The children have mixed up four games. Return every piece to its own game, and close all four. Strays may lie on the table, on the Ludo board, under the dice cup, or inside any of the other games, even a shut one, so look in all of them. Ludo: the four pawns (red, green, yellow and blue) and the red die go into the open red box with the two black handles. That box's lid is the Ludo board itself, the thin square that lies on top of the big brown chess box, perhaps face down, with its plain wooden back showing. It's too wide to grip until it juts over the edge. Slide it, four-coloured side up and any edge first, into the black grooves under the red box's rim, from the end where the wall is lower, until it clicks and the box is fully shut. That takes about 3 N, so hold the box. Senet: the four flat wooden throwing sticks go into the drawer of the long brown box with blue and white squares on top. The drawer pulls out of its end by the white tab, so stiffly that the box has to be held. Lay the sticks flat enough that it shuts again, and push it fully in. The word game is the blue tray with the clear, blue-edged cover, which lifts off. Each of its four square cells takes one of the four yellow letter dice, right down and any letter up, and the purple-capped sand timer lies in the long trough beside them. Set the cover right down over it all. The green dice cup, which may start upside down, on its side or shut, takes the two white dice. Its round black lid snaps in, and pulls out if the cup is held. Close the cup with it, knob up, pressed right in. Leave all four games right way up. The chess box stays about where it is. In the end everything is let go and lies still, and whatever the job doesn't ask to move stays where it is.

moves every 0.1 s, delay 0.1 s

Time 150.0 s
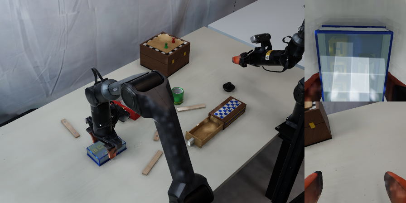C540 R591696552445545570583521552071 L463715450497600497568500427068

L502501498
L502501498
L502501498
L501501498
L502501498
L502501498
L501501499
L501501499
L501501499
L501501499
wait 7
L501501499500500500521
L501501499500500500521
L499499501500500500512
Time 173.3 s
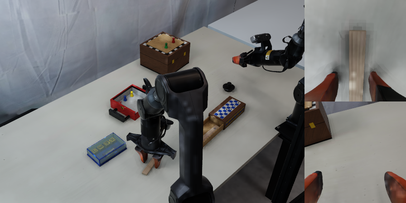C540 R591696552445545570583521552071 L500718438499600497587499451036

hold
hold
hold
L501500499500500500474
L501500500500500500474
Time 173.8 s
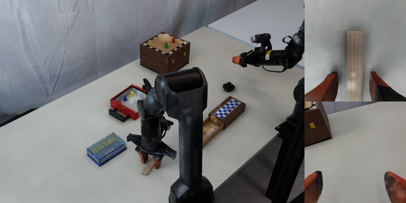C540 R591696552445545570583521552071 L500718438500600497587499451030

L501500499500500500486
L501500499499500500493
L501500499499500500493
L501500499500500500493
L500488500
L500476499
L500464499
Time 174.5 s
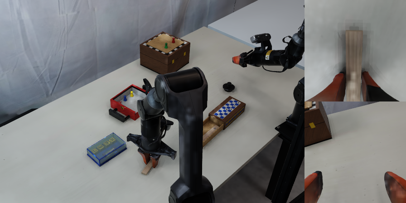C540 R591696552445545570583521552071 L501717438500600497587499451017

L499456502
L497454503
L497453502
L506453507504503504490
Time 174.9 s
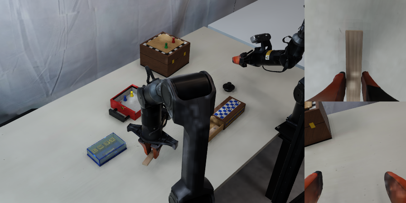C540 R591696552445545570583521552071 L501706438501600497587498451017

L514453513508505507490
L527455524512509510490
L535457531514510511490
L537466533512509510490
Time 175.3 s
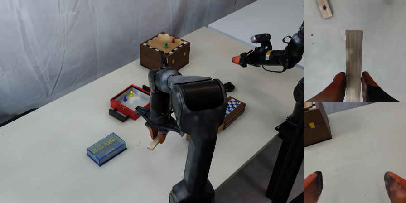C540 R591696552445545570583521552071 L508693442494600505582508444017

L534475531510507508490
L532481529508506507490
L520486520505503505490
L520492520504503505490
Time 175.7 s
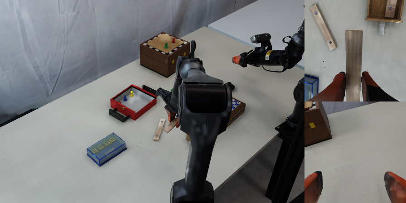C540 R591696552445545570583521552071 L520686452487598516575520437017

L524496523504502505490
L530497528504503505490
L521496521504502504490
L521500521503501504490
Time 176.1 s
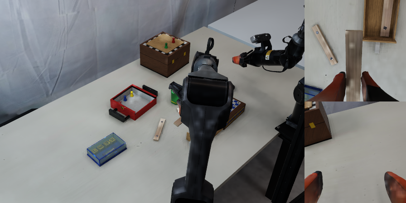C540 R591696552445545570583521552071 L529686458483597519571525435017

L523505523503500504490
L529509528503501505490
L520505521503500504490
L518510520503500504490
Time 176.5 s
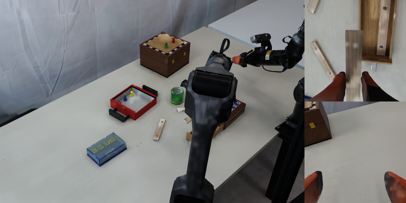C540 R591696552445545570583521552071 L537690464480596520569528433017

L518516521502499504490
L519518521502500503490
L515521518503500502490
L511523516504500501490
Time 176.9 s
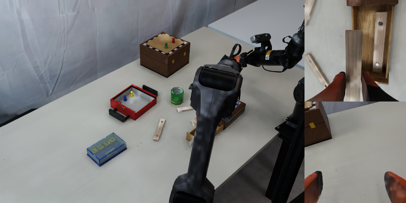C540 R591696552445545570583521552071 L543697468475595518567530433017

L506515513504500501490
L503515509503500500490
L501516506
L500517505
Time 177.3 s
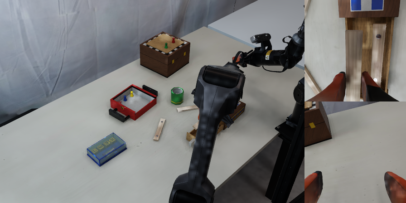C540 R591696552445545570583521552071 L545704470475595519567532433017

L500513505
L501510505
L501508505
L501507505
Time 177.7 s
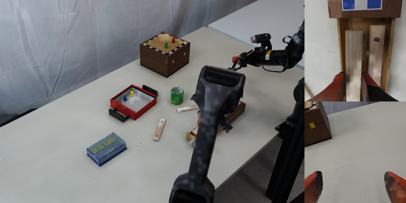C540 R591696552445545570583521552071 L545710470475595519567532433017

L501506505
L501506505
L501506505
L501505505
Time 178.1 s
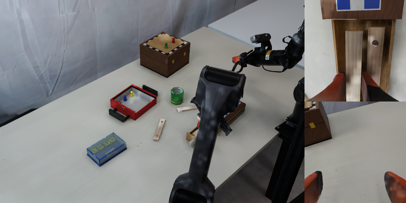C540 R591696552445545570583521552071 L545713470475595519567532433017

L501502505
L501499505
L501497504
L500497504
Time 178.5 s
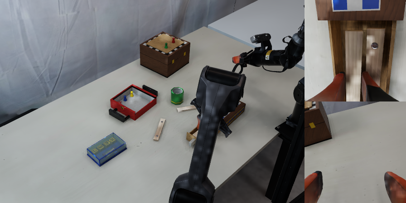C540 R591696552445545570583521552071 L545714470475595520567532433017

L500498503
L500498503
L500498502
hold
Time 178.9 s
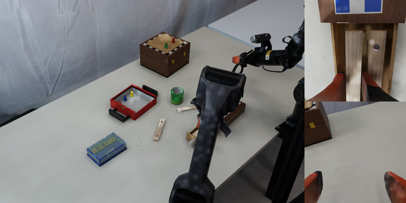C540 R591696552445545570583521552071 L545714471475594521567533433017

hold
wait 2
L500499501501500500514
L500499501501500500506
hold
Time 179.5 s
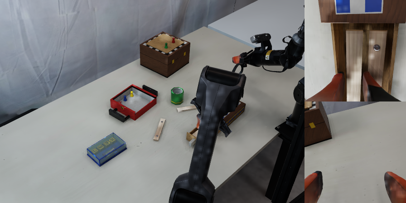C540 R591696552445545570583521552071 L545714471475594521567533434023

hold
hold
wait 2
L501487498
L502475497
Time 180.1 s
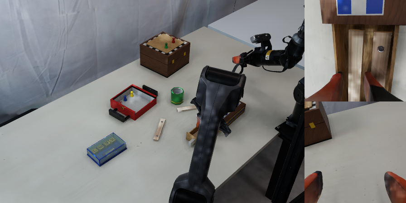C540 R591696552445545570583521552071 L545714472475594522567533434023

L497466496498498500500
L492463496496495499500
L478476498494490496513
L465489499492485494513
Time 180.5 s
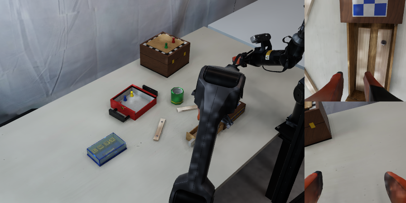C540 R591696552445545570583521552071 L544704472475594522568533435026

L469498499493487495507
L468501500493487494500
L465505501492486493500
L473506500493489494500
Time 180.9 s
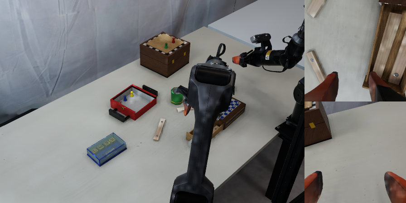C540 R591696552445545570583521552071 L534701473478597513580525445035

L469507500492488493500
L466507500493487491500
L474506500494489492500
L473506499494489492500
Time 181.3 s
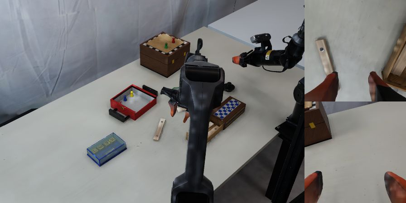C540 R591696552445545570583521552071 L523702475484599506588516456035

L476506500495490492500
L479505500495492492500
L481505499496493493500
L488504498496495495500
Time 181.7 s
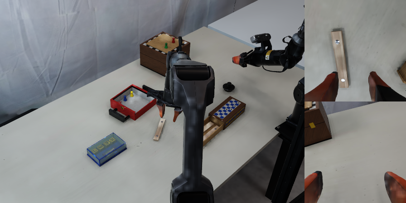C540 R591696552445545570583521552071 L514703476491600501594509466035

L491504498497496495500
L492504499497497495500
L491504499497497495500
L491504499497497496500
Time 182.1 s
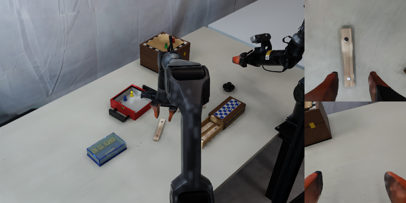C540 R591696552445545570583521552071 L511703476495600500595505470035

L492504498497497496500
L493504498497497496500
L494504498498497496500
L497504498498498496500
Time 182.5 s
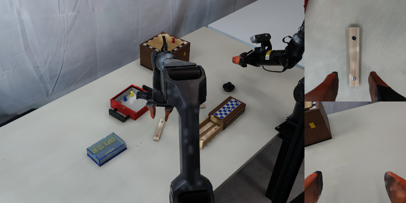C540 R591696552445545570583521552071 L508703477497600499596503474035

L499504498498499497500
L500504498498500498500
L501503498
L501503499
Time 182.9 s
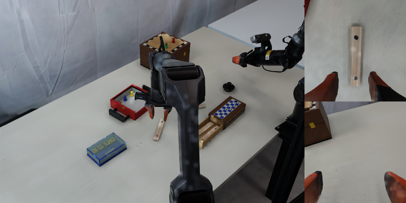C540 R591696552445545570583521552071 L507704476498600499597501475035

L501503499
L500503498
L500501498
hold
hold
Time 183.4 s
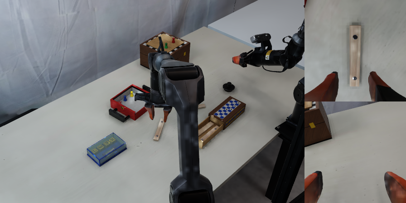C540 R591696552445545570583521552071 L507704476500600498597500475035

hold
hold
L501510500
L502519500
L502518500
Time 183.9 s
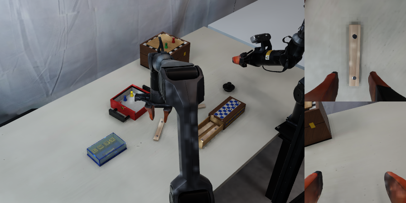C540 R591696552445545570583521552071 L507705476500600497597499475035

L502520501
L502519501
L502519501
L502516501
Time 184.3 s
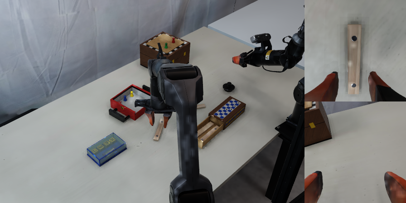C540 R591696552445545570583521552071 L507711475500600496597499475035

L502513501
L502512501
L502511501
L502512501
